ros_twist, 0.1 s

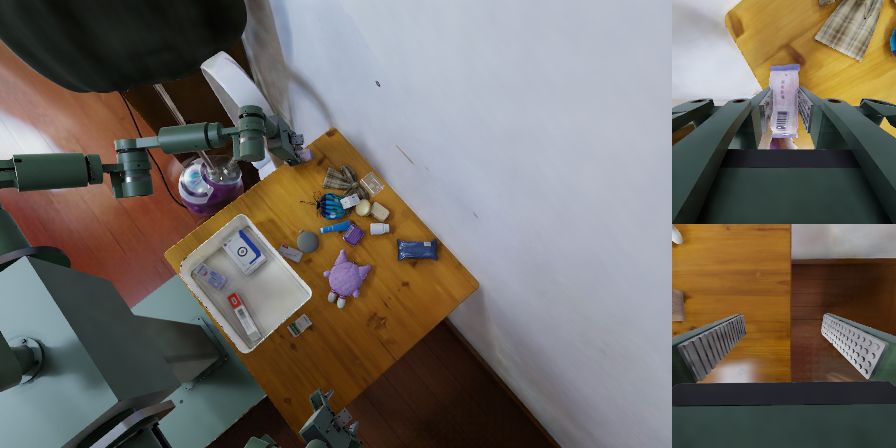R 313 -424 97, 30 1 -95, 1 -100 -1, 85. L 669 201 42, 29 -5 -96, -49 -86 -10, 28. Camera 391 -299 1239, 18 21 -96, 77 -64 0

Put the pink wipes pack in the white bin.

right_twist: {linear: {x: 0.000, y: 0.000, z: 0.000}, angular: {x: 0.00, y: 0.00, z: 0.00}}
right_gripper: {position: 0.085}
left_twist: {linear: {x: 0.003, y: 0.000, z: 0.057}, angular: {x: 0.00, y: 0.00, z: 0.00}}
left_gripper: {position: 0.022}
